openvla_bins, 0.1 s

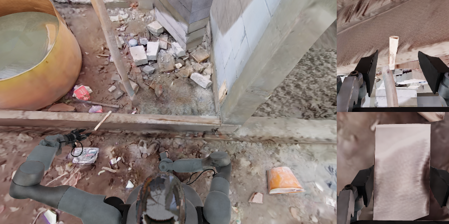R -30 434 1444, -6 28 96, 96 -24 13, 58. L -586 143 1292, 35 -19 92, -85 -48 23, 50. Camera 1577, 1 -43 -90

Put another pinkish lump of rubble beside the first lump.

128 129 135 128 128 128 49 131 126 134 128 127 128 136
